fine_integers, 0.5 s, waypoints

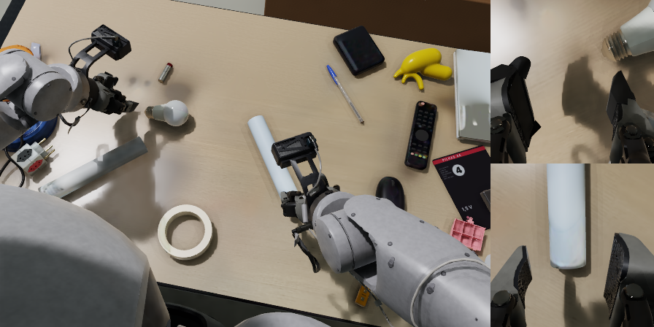R 325 -278 85, 50 28 -82, 50 -87 1, 55. L 469 103 68, 48 -24 -84, -43 -90 1, 52. Camera 36 -204 846, 40 4 -92, 16 -99 3
32498,-27800,8514,-27634,-7447,-8744,5532,46905,10256,6837,28257,-6408,8180,5173

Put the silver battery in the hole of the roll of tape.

32506,-27798,8522,-27629,-7457,-8760,5596,52339,7431,6999,28867,-5008,8142,5054
